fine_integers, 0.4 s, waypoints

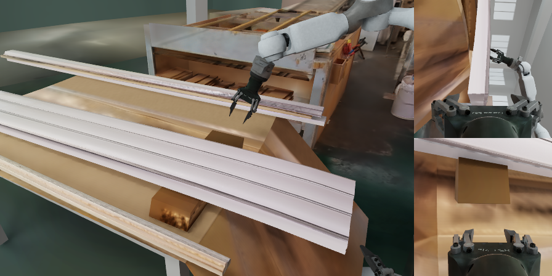R 686 -76 127, 31 23 -92, 94 6 33, 59. L 199 346 103, 62 -78 -1, 4 1 100, 101. Camera 261 825 626, 46 -73 -51, -85 -53 0
68585,-7614,12678,20159,22326,5866,5927,19868,34551,10268,15073,5574,4993,10130

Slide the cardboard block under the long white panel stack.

done
